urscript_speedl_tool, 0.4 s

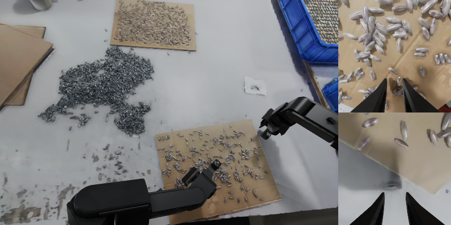R 502 791 286, -4 100 -3, -70 -1 71, 32. L 174 787 53, 7 99 7, 71 0 -71, 24. Camera 820, 9 91 40, 100 -10 0

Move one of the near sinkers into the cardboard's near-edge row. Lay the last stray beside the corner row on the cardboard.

speedl(in_tool([0.003, -0.008, 0.022, 0.00, 0.00, 0.00]), a=5) # right
rq_move(173) # right
speedl(in_tool([-0.011, 0.012, 0.023, -0.01, 0.00, -0.01]), a=5) # left
rq_move(195) # left
